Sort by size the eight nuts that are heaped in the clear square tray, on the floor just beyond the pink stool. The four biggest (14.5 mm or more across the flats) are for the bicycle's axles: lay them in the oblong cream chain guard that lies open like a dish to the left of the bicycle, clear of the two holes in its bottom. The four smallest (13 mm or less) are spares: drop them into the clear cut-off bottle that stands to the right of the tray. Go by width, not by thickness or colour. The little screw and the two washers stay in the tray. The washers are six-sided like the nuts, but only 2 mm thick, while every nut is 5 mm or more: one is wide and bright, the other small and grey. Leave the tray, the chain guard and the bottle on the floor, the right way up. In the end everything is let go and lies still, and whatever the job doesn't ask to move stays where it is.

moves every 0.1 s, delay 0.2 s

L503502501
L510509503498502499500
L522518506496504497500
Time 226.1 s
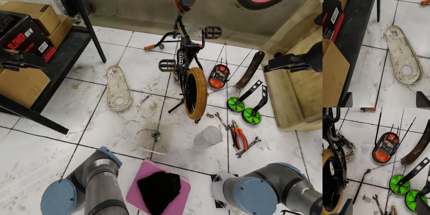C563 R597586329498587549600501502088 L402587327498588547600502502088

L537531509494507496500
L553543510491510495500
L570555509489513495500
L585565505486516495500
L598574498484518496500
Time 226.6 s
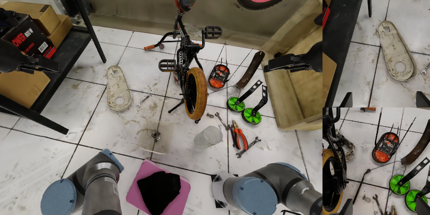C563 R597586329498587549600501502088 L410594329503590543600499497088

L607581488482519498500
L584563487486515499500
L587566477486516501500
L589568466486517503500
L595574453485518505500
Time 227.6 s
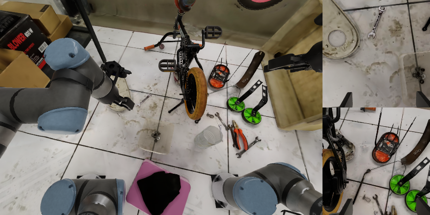C563 R597586329498587549600501502088 L464636314510599510593494464088

L551552436493515509500
L539543444494512508500
L527532458496509506500
L516520472498506504500
L509512484499503503500
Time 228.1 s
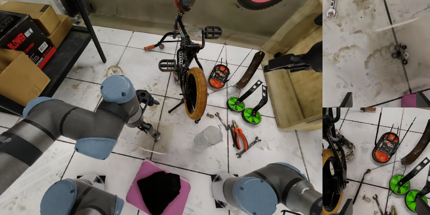C563 R597586329498587549600501502088 L479650297503600501587498451088

L505506492
L502503496
L501501499
L501501499
hold
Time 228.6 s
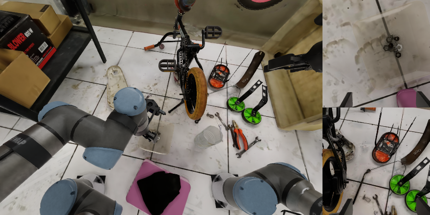C563 R597586329498587549600501502088 L482654291500600500585500448088

hold
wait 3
L501502502500499500500
L505509505500495500500
L512519509500488500500
L519531512500481500500
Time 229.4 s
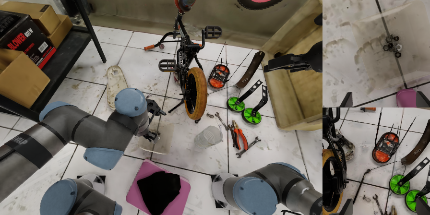C563 R597586329498587549600501502088 L482655291499600500586500448088

L525541513500475500500
L529549513500471500500
L531554511500469500500
L529554508500470500500
L526548505500473500500
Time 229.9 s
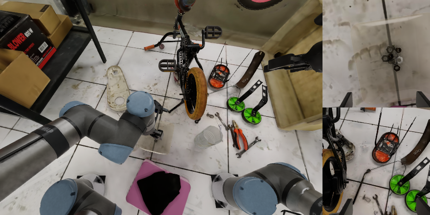C563 R597586329498587549600501502088 L488664294499600500594500466088

L520538502500479500500
L513525501500486499500
L508515500500492499500
L504508500500496499500
L502504500
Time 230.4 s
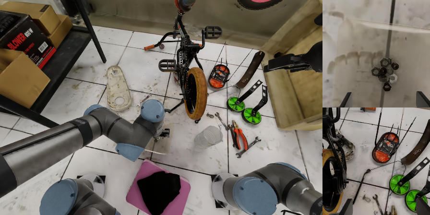C563 R597586329498587549600501502088 L495677296500600500600500491088

hold
hold
hold
hold
hold
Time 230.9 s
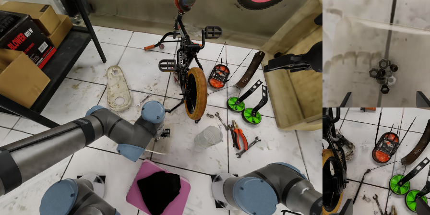C563 R597586329498587549600501502088 L496679296500600500600500494088

L499502502500500501460
L499505503500500501460
L499507505500500501460
L499508506
L499507506500500500460
L499507505500500500465
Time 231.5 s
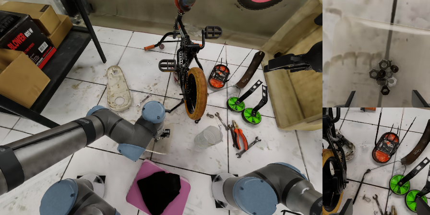C563 R597586329498587549600501502088 L495680296500600499600500494070

L499507503500500500478
L499507502500500500478
L499507501500500500484
L500507501500500500495
L500506500
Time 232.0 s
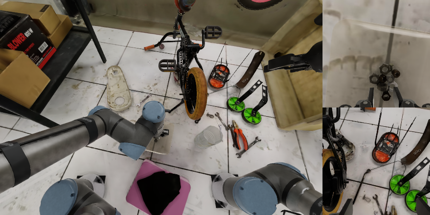C563 R597586329498587549600501502088 L495682297500600499600500494026

L500506500
L500505500
L500505500
L500504500
L500504500
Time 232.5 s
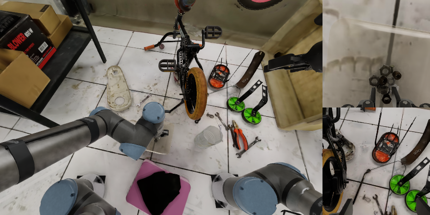C563 R597586329498587549600501502088 L495684298500600499600500494026

L500504500
L500504500
L500504500
L500504500
L500504500
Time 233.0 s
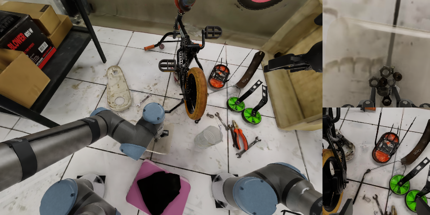C563 R597586329498587549600501502088 L495685298500600499600500494026

L500504500
L500503500
hold
hold
hold
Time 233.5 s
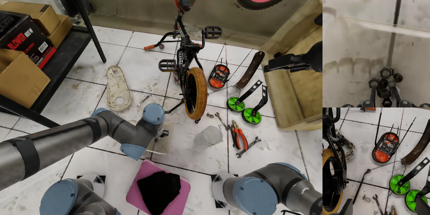C563 R597586329498587549600501502088 L495686298500600499600500494026

hold
hold
L500499500500500500475
L500499500500500500475
L500499500500500500475
hold
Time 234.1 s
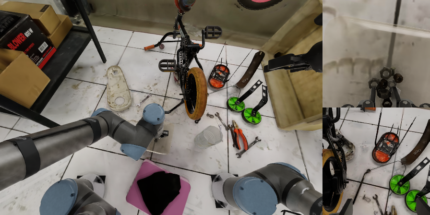C563 R597586329498587549600501502088 L495687298500600499600500494026

L500499500500500500484
L500499501500500500484
L500490501500500500484
L500473501
L500465501
L500469501
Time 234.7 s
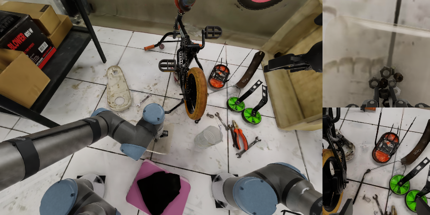C563 R597586329498587549600501502088 L495685297500600499600500494017

L500478500
L500487500
L500494500
L500497500
hold
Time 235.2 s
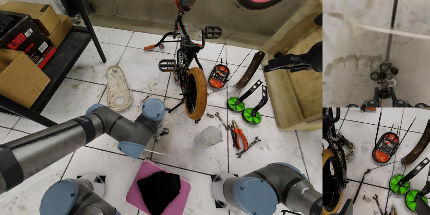C563 R597586329498587549600501502088 L495678297500600499600500494017

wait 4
L498500508
L492498530
L482496562
L465494599500498500490
L443494631
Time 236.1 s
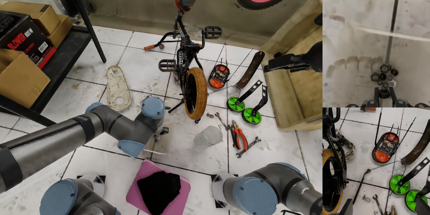C563 R597586329498587549600501502088 L495677301500600499600500494017

L448495611
L426497626500498500490
L440499592
L416501607
L433502579
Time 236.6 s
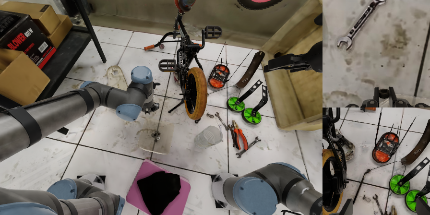C563 R597586329498587549600501502088 L482675333500600500600500495017

L406504593500498500490
L426504569
L402506579
L389508578500498500490
L408507561
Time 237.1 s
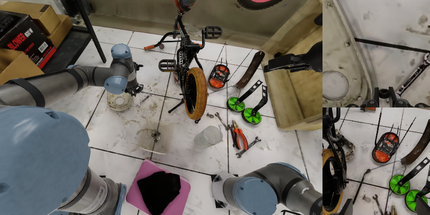C563 R597586329498587549600501502088 L458676363500600500600500497017

L408508554
L426507539
L448506526
L467504515
L482503508
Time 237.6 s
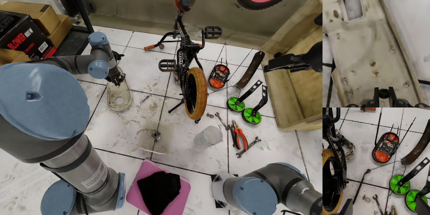C563 R597586329498587549600501502088 L433677380500600500600500498017

L491502503
L495502501
L497501500
hold
hold
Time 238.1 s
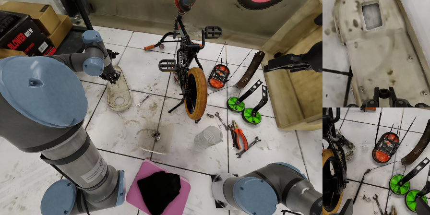C563 R597586329498587549600501502088 L427678383500600500600500498017

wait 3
L501509500
L501525501
L501533500
L501529500
L501521499
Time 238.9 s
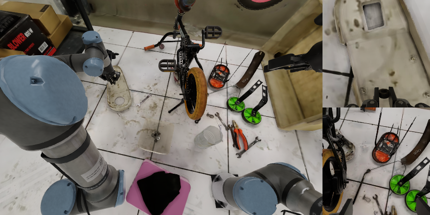C563 R597586329498587549600501502088 L427680383500600500600500498017

L501512499
L501506499
L501503500
L501502500
hold
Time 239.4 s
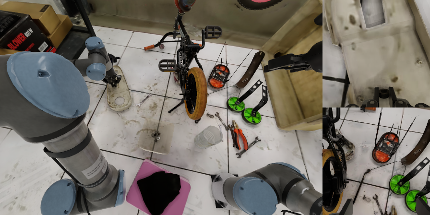C563 R597586329498587549600501502088 L427686383500600500600500498017

hold
hold
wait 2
L500499500500499500514
L500499500500499500507
L500499500500499500507
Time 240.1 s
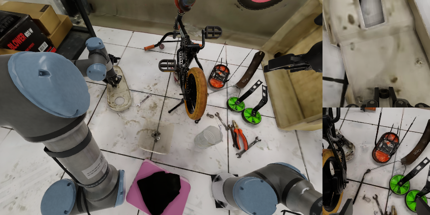C563 R597586329498587549600501502088 L427687383500600500600500499017

L500499500500500500507
L500499500500500500505
hold
hold
hold
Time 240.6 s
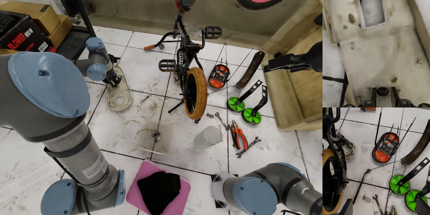C563 R597586329498587549600501502088 L427687383500600500600500499023

L500491500
L500477500
L500470500
L500474500
L500481500
L500489500
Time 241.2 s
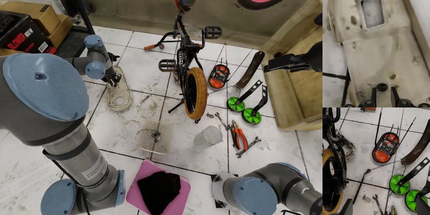C563 R597586329498587549600501502088 L427682383500600500600500499023

L500495500
L499498501
L500499501
hold
hold
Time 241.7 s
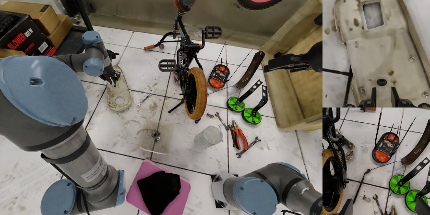C563 R597586329498587549600501502088 L427679383500600500600500499023

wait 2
L509500495500501500500
L535497482500504500500
L571494460500508500500
L610490431500513500500
L596492437500512500500
L615491411500515500500
L584494429500512500500
L600495400500515500500
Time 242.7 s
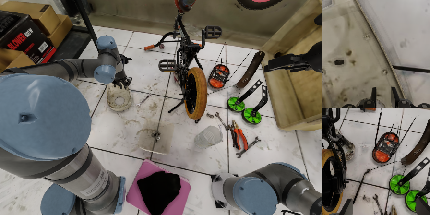C563 R597586329498587549600501502088 L451676368500600500599500489023

L574497421500512500500
L586498390500515500500
L563499414500512500500
L568502386500515500500
L549502412500512500500
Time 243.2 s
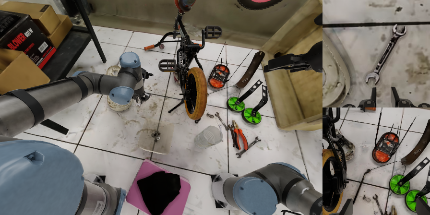C563 R597586329498587549600501502088 L475675344500600500597500476023

L549505391500514500500
L543507382500515500500
L532506404500512500500
L525507408500511500500
L515507428500509500500
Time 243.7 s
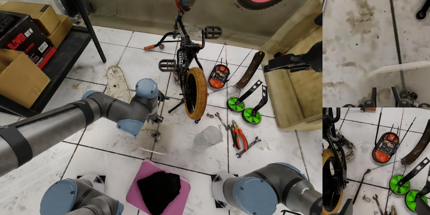C563 R597586329498587549600501502088 L491676312500600500593500462023

L509505450500506500500
L505504468500504500500
L502502483
L501502491
L500501496
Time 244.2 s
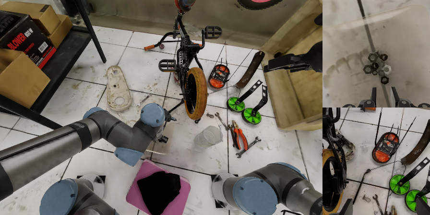C563 R597586329498587549600501502088 L495677292500600500589500454023

L500501498
hold
hold
hold
hold
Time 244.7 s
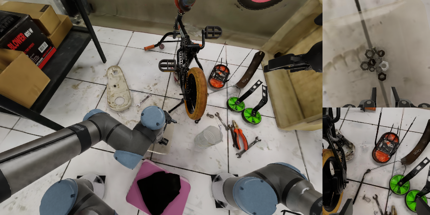C563 R597586329498587549600501502088 L495677290500600500589500454023

L500504501500501500500
L500508501500502500500
L500512501500504500500
L500514501500504500500
L500515501500504500500
L499514501500504500500
L499513501500504500500
L499512501500503500500
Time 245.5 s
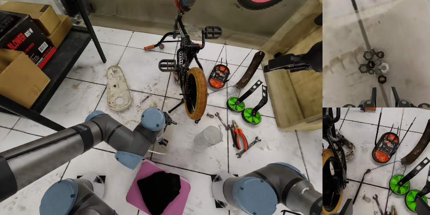C563 R597586329498587549600501502088 L495681291500600500587500450023

L499509500
L500508500
L500508500
L500507500
L500507500
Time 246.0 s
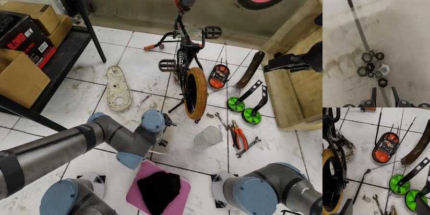C563 R597586329498587549600501502088 L495684291500600500586500448023

L500507500
L500506500
L500506500
L500505500
L500505500
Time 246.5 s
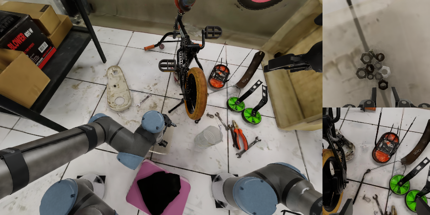C563 R597586329498587549600501502088 L495686291500600500586500448023

L500505500
L500505500
L500504501
L500504501
L501503502
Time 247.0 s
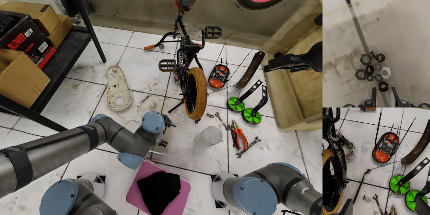C563 R597586329498587549600501502088 L495687291500600500586500448023

L501502503
L502501503
L502501503
L501500503
L501500503
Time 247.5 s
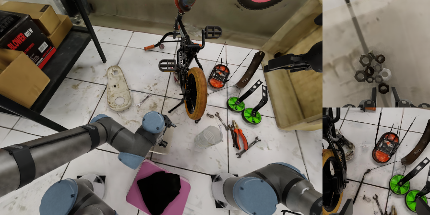C563 R597586329498587549600501502088 L496688291500600500586500448023

L501500502
hold
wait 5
L499500500500501500477
L499500500500501500477
L500500500500501500477
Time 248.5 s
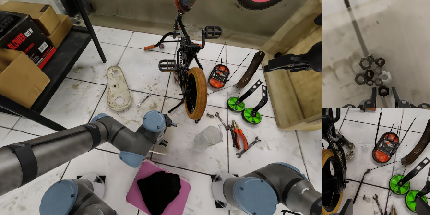C563 R597586329498587549600501502088 L496688292500600500586500448023

L500500499
L500500499500500500487
L500500499500500500487
L500489500500500500487
L500468500
L500458499
L500462500
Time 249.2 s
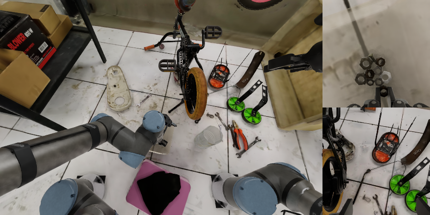C563 R597586329498587549600501502088 L496687292500600500585500447014

L500473500
L500484500
L500492500
L500496500
L501498500
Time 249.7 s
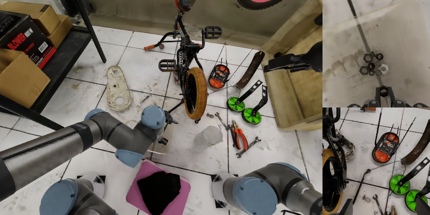C563 R597586329498587549600501502088 L496678292500600500585500447014

L501499501
hold
hold
hold
hold
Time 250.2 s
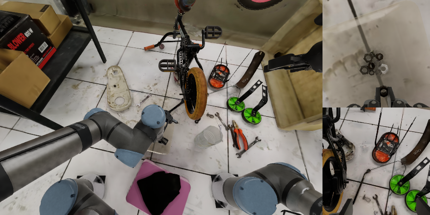C563 R597586329498587549600501502088 L496677292500600500585500448014

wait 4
L499499504
L497498517500501500490
L494496538500503500490
L488494563500506500490
L479492587499508500490
L467492609499510500490
L452493626500512500490
L458495601500509500490
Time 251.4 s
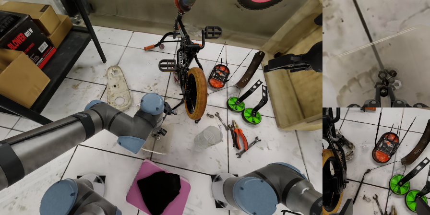C563 R597586329498587549600501502088 L494676305500600500583500444014

L445497608500510500490
L431499612500511501490
L441500589500509501490
L426502596500510501490
L413505597500510500490
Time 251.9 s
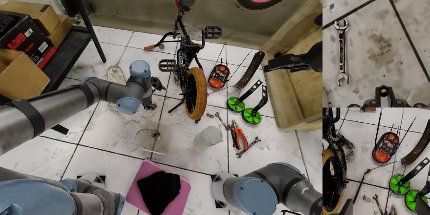C563 R597586329498587549600501502088 L479675343500600500576500434014

L428504577500508500490
L417506578500509500490
L412507573500509500490
L408508569499509500490
L413508559499508500490
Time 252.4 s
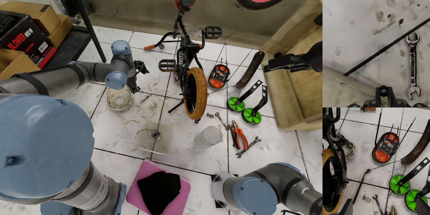C563 R597586329498587549600501502088 L457676369500600500569500428014

L430507544499506500490
L453505528500504500490
L472503516
L485502508
L492501504
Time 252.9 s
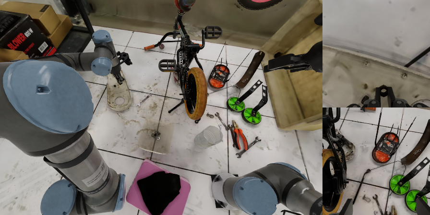C563 R597586329498587549600501502088 L436678384500600500564500423014

L496500502
L498500501
hold
hold
hold
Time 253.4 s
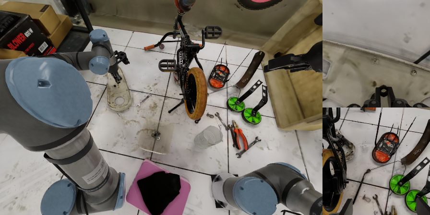C563 R597586329498587549600501502088 L434678385500600500563500423014

hold
L501509499
L501527499
L501536499
L501533499
L501524499
L501514499
L501507498
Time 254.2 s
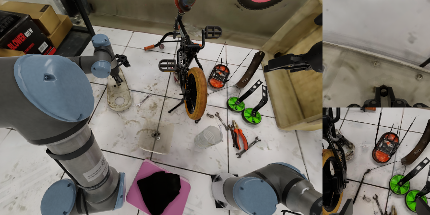C563 R597586329498587549600501502088 L434685385500600500564500423014

L501504498
L501502499
hold
hold
hold
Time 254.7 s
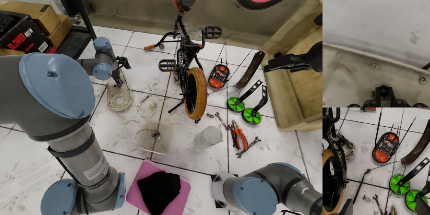C563 R597586329498587549600501502088 L434688385500600500563500423014

hold
L500499500500500500514
L500499500500500500511
L499499500500500500511
L499499500500500500511
L499498501500500500510
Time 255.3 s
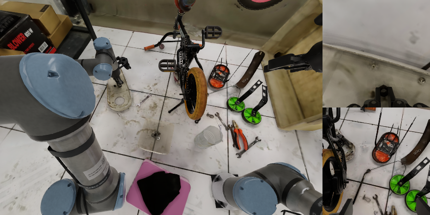C563 R597586329498587549600501502088 L434688385500600500563500423014

L499498501
hold
hold
hold
hold
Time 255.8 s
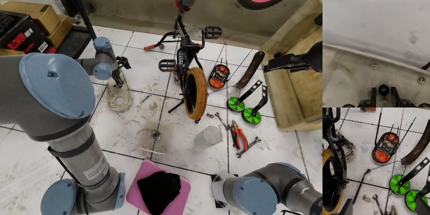C563 R597586329498587549600501502088 L434687385500600500563500423024

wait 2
L501492500
L501476500
L501467500
L501471500
L501479499
L501488499
L501494499
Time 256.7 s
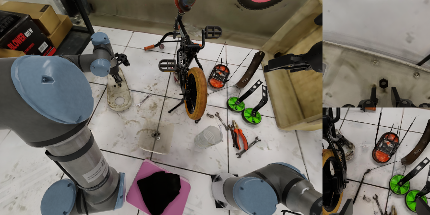C563 R597586329498587549600501502088 L434681385500600500563500423025

L500497500
hold
hold
hold
hold
